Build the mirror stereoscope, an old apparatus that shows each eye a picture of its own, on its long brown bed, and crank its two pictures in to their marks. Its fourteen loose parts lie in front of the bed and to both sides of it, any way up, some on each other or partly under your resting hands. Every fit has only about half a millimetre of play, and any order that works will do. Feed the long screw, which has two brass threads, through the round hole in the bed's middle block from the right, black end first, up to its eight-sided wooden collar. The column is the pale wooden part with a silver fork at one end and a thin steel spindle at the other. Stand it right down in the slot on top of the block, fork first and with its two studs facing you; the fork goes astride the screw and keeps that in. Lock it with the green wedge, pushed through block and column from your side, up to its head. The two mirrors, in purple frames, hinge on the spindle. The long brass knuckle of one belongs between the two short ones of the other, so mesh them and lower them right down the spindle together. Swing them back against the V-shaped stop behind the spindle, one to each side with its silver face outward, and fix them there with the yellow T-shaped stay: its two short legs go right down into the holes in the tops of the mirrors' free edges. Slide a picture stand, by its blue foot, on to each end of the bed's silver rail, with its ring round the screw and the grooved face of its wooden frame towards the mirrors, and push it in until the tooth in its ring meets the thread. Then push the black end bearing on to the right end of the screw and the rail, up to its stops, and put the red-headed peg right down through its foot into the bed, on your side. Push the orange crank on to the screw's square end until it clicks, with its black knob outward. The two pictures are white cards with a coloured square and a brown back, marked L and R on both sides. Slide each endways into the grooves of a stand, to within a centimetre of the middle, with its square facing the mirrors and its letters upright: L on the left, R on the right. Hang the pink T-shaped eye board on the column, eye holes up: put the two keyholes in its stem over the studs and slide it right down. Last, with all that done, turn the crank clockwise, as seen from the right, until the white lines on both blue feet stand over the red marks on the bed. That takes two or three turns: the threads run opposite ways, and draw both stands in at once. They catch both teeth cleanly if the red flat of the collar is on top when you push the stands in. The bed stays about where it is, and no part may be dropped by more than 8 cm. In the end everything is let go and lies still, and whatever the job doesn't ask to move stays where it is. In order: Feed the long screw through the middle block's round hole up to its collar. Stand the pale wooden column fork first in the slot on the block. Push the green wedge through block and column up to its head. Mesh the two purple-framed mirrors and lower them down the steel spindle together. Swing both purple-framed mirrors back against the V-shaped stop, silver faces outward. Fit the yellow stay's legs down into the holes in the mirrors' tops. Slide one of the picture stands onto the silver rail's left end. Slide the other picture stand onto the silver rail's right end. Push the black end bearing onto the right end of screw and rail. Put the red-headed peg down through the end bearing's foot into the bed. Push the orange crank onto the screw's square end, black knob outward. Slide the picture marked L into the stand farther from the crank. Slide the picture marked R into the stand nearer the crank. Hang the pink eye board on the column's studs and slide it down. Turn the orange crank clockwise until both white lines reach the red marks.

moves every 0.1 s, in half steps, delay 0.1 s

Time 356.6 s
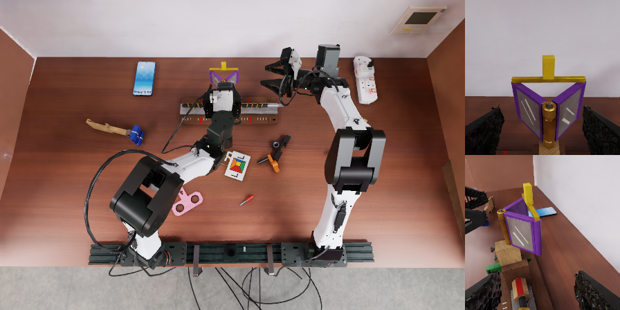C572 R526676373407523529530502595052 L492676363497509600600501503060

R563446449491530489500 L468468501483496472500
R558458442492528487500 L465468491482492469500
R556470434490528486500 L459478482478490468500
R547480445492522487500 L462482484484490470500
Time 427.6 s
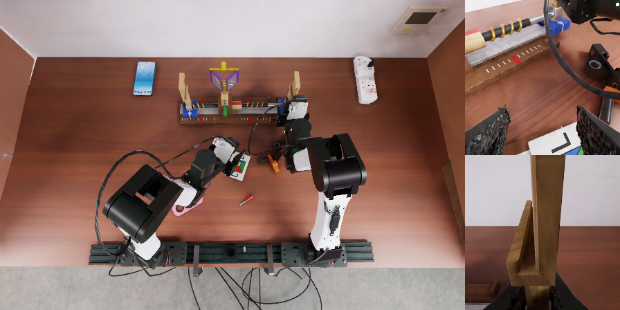C572 R551704370498513599600500502014 L506711326562539568575495434051

R491506499
R490506501
R490506501
R493506500
R496508499
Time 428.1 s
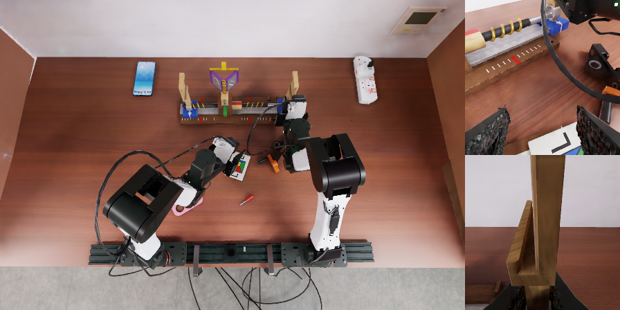C572 R549704370498512599600500502014 L506711326562539568575495434051

R496508499
R496508499
R496508499
R494508498
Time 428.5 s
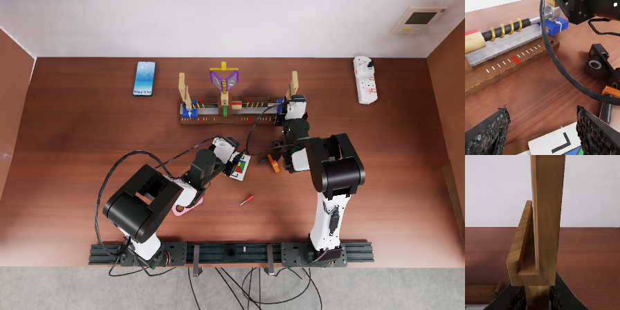C572 R549704370498512599600500502014 L506711326562539568575495434051

R494508498
R493508500
R491508499
R491506499
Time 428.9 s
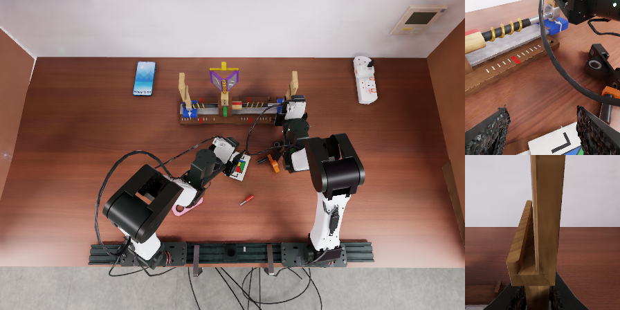C572 R549704370499512599600499501014 L506711326562539568575495434051

R491506499
R491502499
R496500499
R496500499
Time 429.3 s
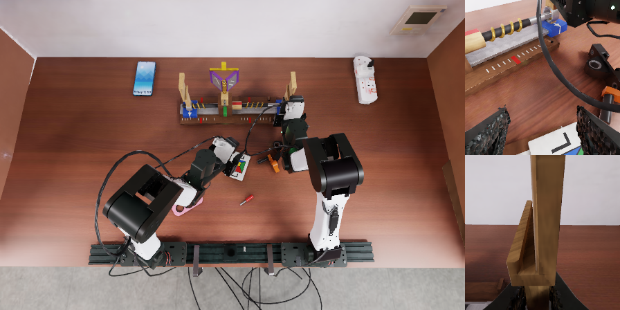C572 R548705370498513599600499502014 L506711326562539568575495434051

R494500501
R493500500
R493500500
R493500500
R493500500
hold
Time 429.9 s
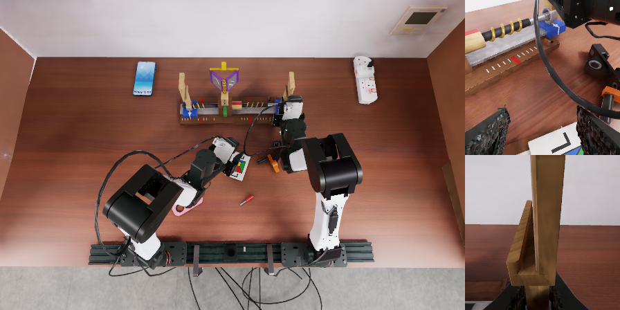C572 R547705370498513599600499502014 L506711326562539568575495434051

R500500500
hold
hold
R500500500
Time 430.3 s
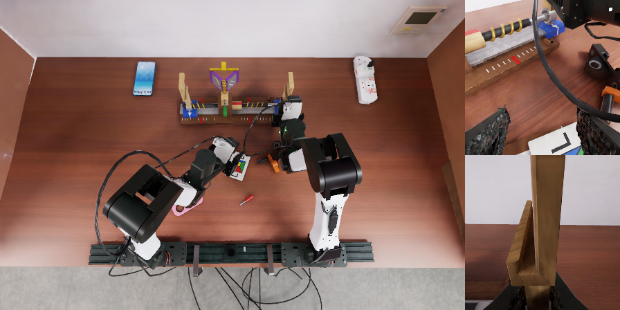C572 R546705370498513599600499503014 L506711326562539568575495434051

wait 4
R497498501
R494498501499500502490
R493498500
R494498501
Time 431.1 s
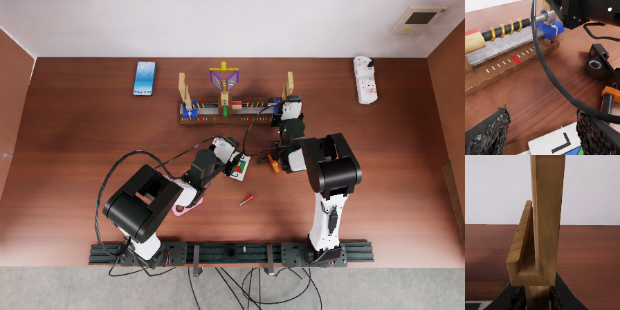C572 R545705370497513599600500503014 L506711326562539568575495434051

R496498499502500501490
R496496499
R491498499
R488498499
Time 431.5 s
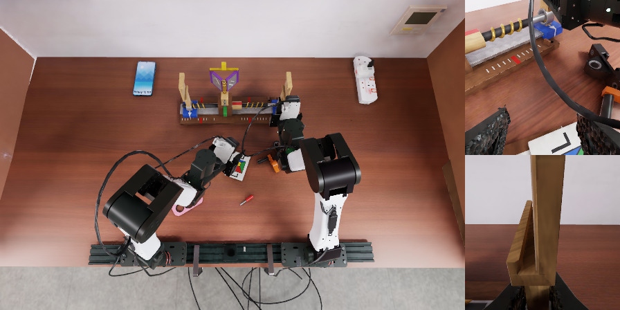C572 R544705370496513599600500504014 L506711326562539568575495434051

R488498499
R488498499
R488498499
R488498499
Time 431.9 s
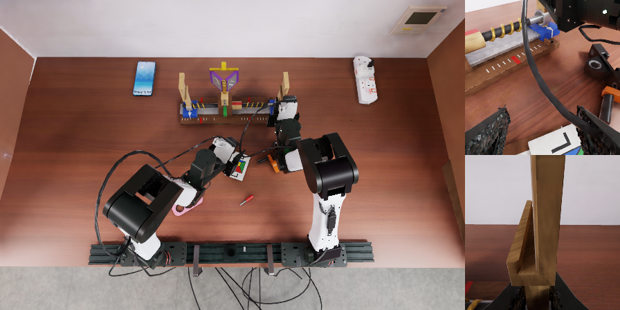C572 R542705370496513599600500504014 L506711326562539568575495434051

R487498498
R484498499
R486498500
R484498499
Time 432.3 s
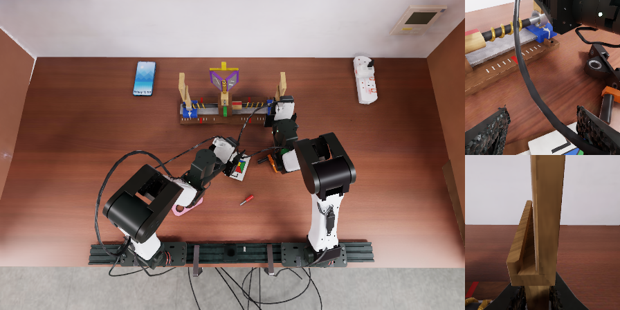C572 R540705370496513599600500504014 L506711326562539568575495434051

R484498499
R483498501
R483498501
R481498499
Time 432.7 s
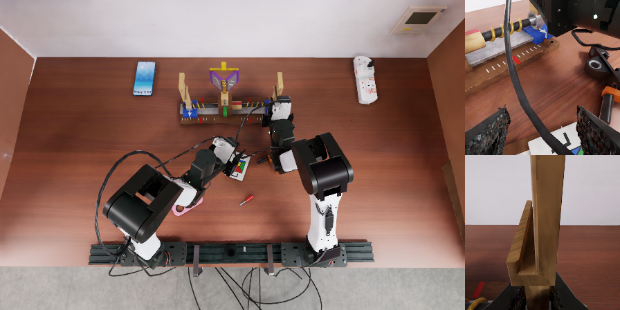C572 R537705370497513599600500503014 L506711326562539568575495434051

R483498501
R483498501
R481498499
R483498501
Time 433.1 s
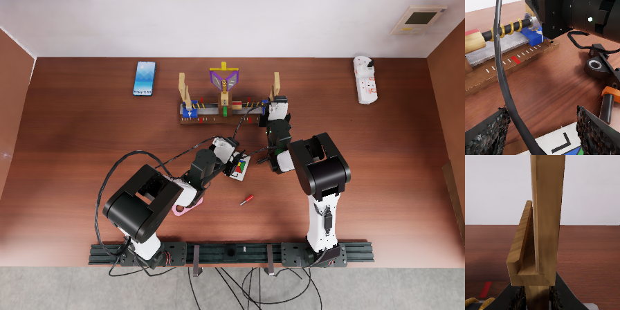C572 R535705370497513599600500503014 L506711326562539568575495434051

R481498499
R481498499
R481498499
R481498499
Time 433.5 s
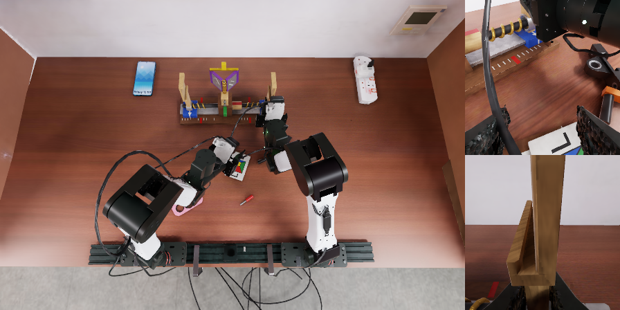C572 R532705370497513599600500503014 L506711326562539568575495434051

R481498499
R481498499
R481498499
R481498499499498502490
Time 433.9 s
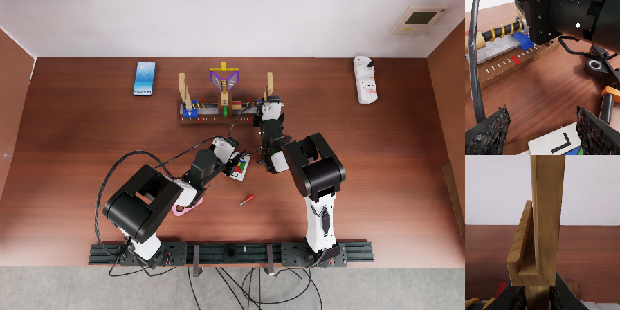C572 R530705370497513599600500503014 L506711326562539568575495434051

R481498499
R481496499
R478496500
R481496499
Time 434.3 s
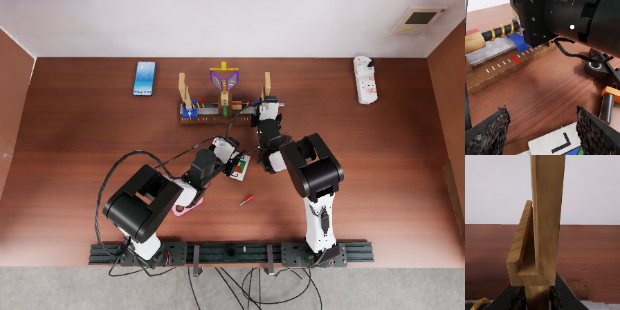C572 R527705370497513599600500503014 L506711326562539568575495434051

R479494498501496503490
R478494497502494504490
R478492497502494504490
R473492497502492504490
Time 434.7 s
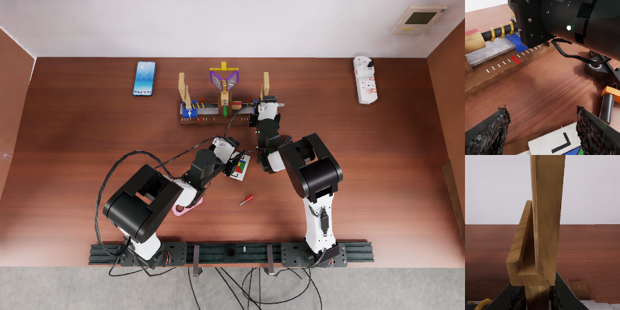C572 R527705370498513599600500502014 L506711326562539568575495434051

R467490495504490505490
R467490495502490504490
R467490495502490504490
R467490495502488504490
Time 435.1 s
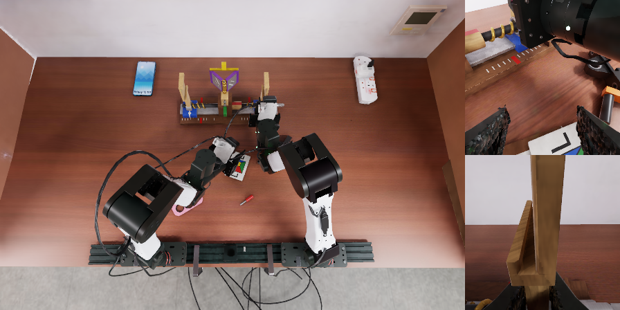C572 R527705370498513599600500502014 L506711326562539568575495434051

R467490495502488504490
R467490495502488504490
R467490495502488504490
R469490496502490504490
R469490496502490504490
R469490496502490504490
R475492498502492504490
R482494498501494503490
R500500500500500500490
hold
hold
hold
hold
R500500500
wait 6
R500500500500500500528
R500500500500500500528
R503500499500502500519
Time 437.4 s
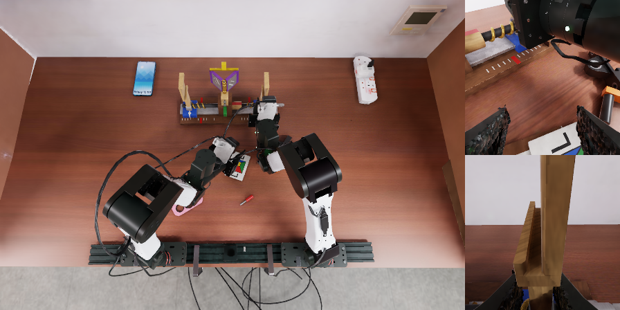C572 R525705370497513599600501503031 L506711326562539568575495434051

R518504502498506499500
R522504503498508499500
R521504502498508499500
R518498481498508499500
R517492461500508500500
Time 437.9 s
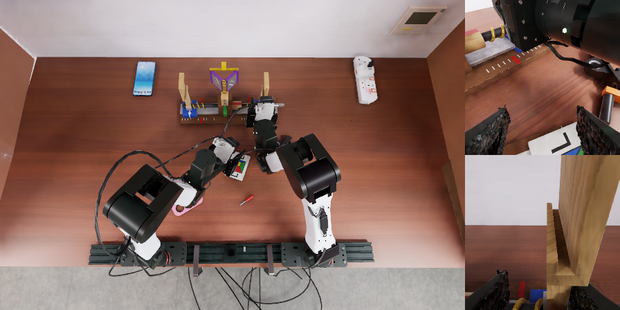C572 R524704369495513599600501505041 L506711326562539568575495434051

R514492461500506500500
R512484457
R506478456
R505480453
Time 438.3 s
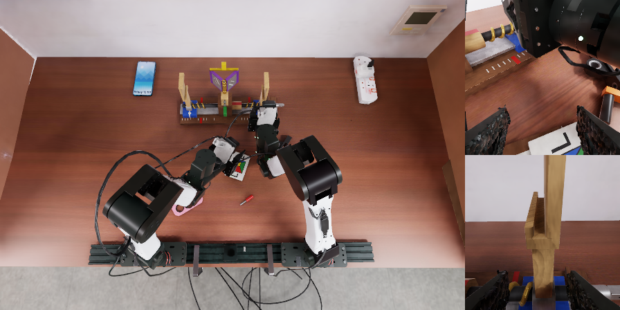C572 R526705365497513599600501502041 L506711326562539568575495434051

R504484462
R506488466
R507490468
R507492468
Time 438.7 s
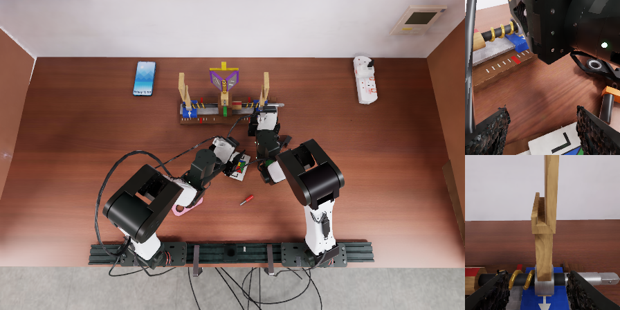C572 R526704360497513599600501502041 L506711326562539568575495434051

R506490470498502499500
R506492470
R506488473
R506494477
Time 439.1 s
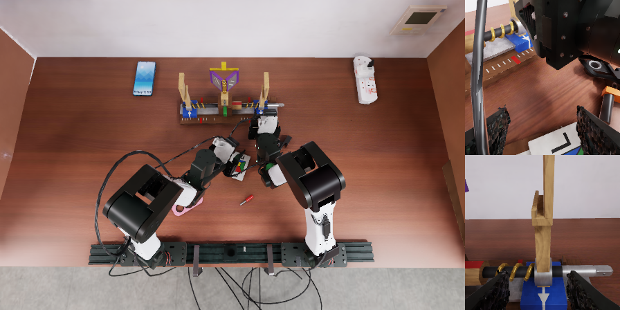C572 R526704357498513599600501502041 L506711326562539568575495434051

R505494482
R506492484
R506492484
R504492486
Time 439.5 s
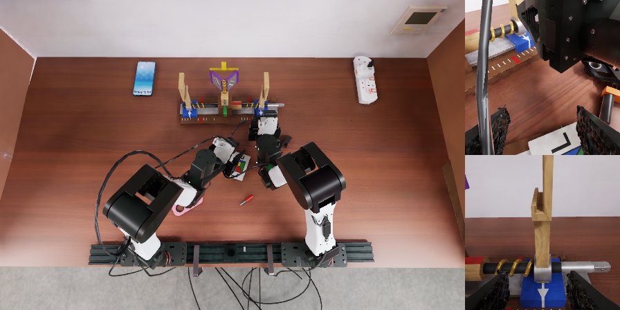C572 R526704356498514599600501502041 L506711326562539568575495434051

R502490489
R502494494
R502498497
hold
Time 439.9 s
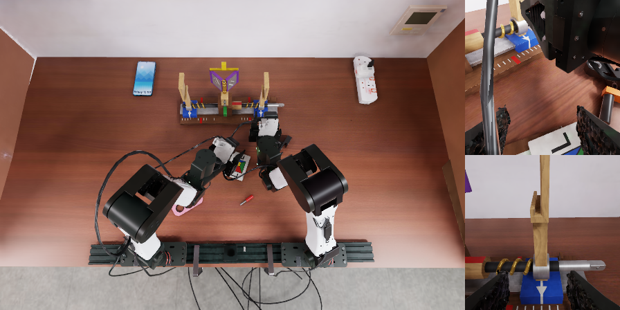C572 R527703355498514599600501502041 L506711326562539568575495434051

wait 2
R518492502492496490500 L523502520493500503500
R534482506485492483500 L547502538486500503500
R529478507488492485500 L547492541490500501500
R533466501488488485500 L555500539486498503500
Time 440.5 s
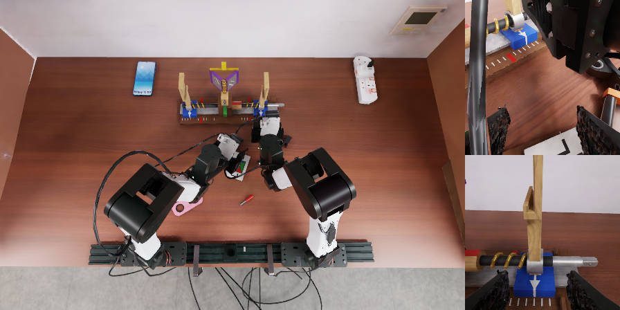C572 R530702354499519598600497502041 L509712329562543566575494434051

R533476486479482481500 L560522536474496509500
R532474485482482483500 L557520533476496508500
R533460476484480487500 L557512531477494506500
R534470460476478486500 L555518525472492510500
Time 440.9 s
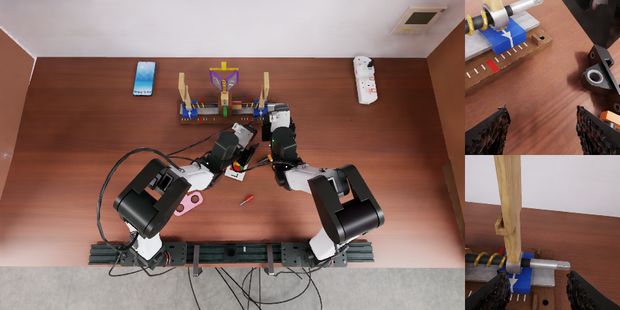C572 R536696352496529596599490507041 L518714333559555559575490435051

R528476461481480489500 L550518519476494511500
R524470456487478494500 L549510513479494510500
R524488442480476494500 L547508509477492513500
R525496437477478494500 L547506509478492512500
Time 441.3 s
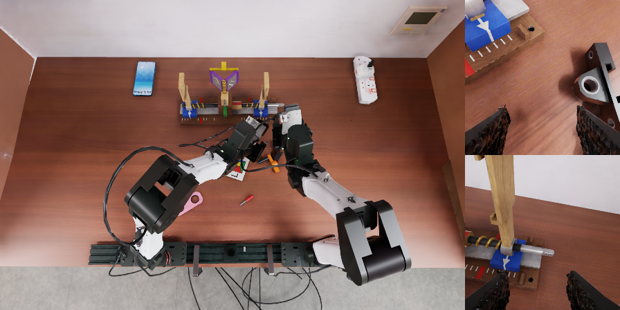C572 R543691344491541591598487515041 L525717335552569550577487438051

R526484440481474497500 L550498507479492513500
R531486439477470499500 L549494502477490516500
R526490450479472498500 L544492503481492514500
R524480456480466501500 L543482493481490514500
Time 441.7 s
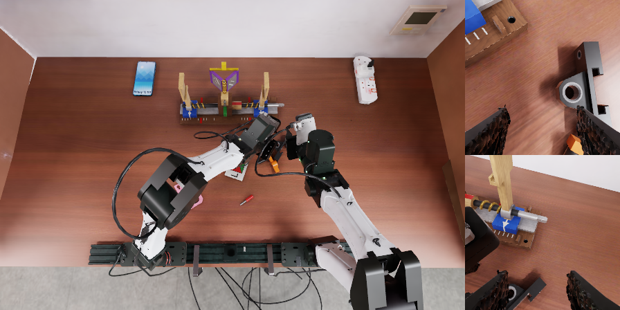C572 R551690332486555583596488524041 L533717333543581540580486441051

R529470460478462504500 L538480482477490520500
R518460481489468505500 L531484490484490516500
R510436485501464510500 L531478487488490514500
R511436473497464515500 L517480478485490519500
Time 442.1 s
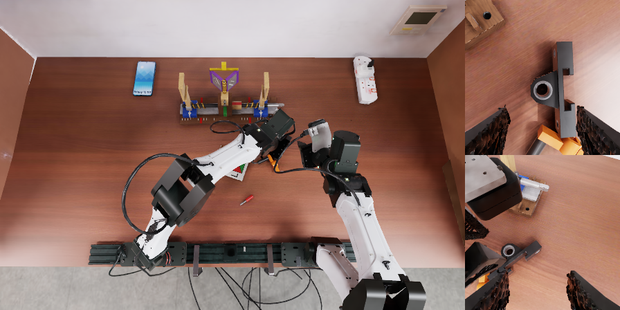C572 R557690323477567571593495535041 L538713329533589530582488444051

R516438477499468516500 L516482479487490520500
R506424480509468518500 L516470470487492520500
R501422474510470521500 L507464457484490528500
R496436485512476518500 L507480468489490519500
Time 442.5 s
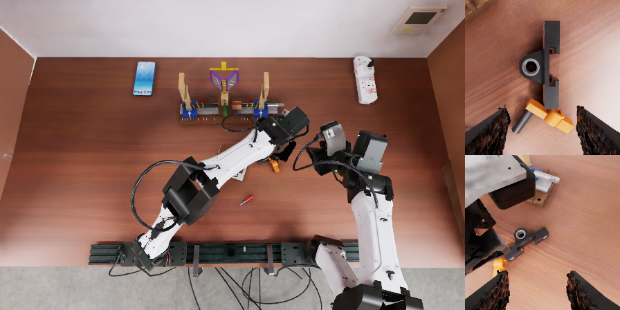C572 R562684316466570563590505543041 L538707322519596520585494447051

R491448503517480511500 L514502490499492509500
R489466509513484506500 L503524499499492509500
R494474508508490506500 L497534501497494512500
R497476508507492504500 L499530502496496509500
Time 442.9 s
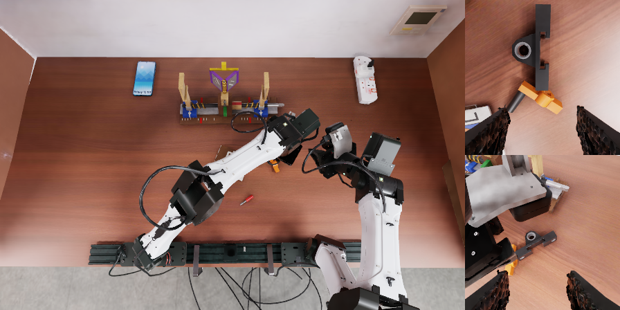C572 R561680314458566563587508550041 L540705319513598517586498449051

R499476509505494503500 L502520501498496506500
R499482509503494502500 L502510501
R498494506 L502508501
L502508501
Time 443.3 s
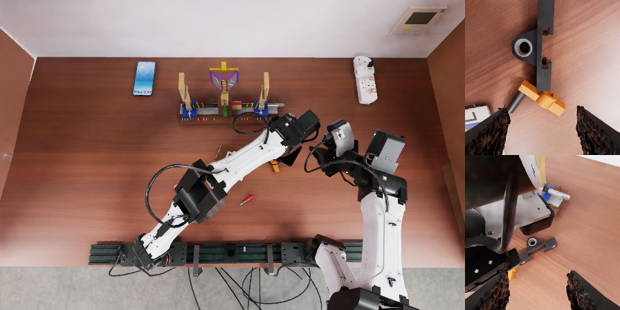C572 R561676315456564563585507552041 L540707319511598516586499450051

L501508503
L501510503
L500508500
L500504500
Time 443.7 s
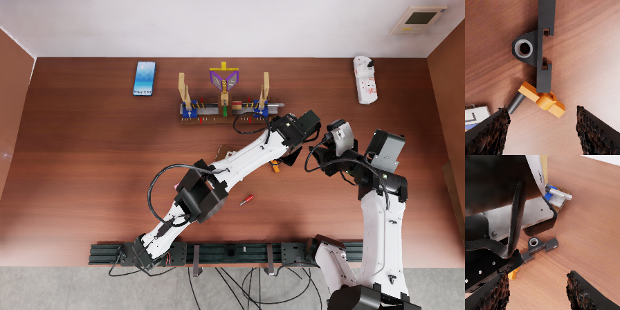C572 R561677315455564563585508553041 L540708319510598516587500450051

hold
hold
hold
hold
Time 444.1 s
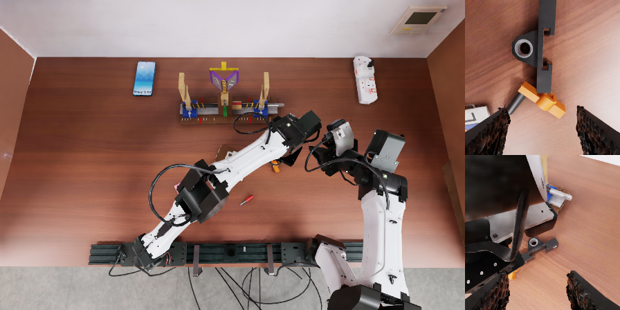C572 R561677315455564563585508553041 L540708319509598517587500451051

hold
L494522506500500500480
L490538508499500502480
L484550509496500502490
L478552507494500506500
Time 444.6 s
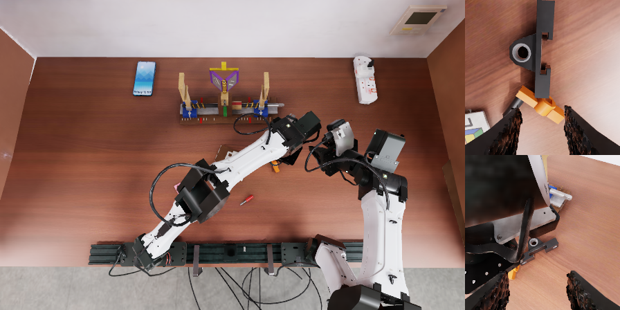C572 R561677315455564563585508553041 L541710320510598517587500451032

L488548504
L492540504499500502500
L497534505
L496528502
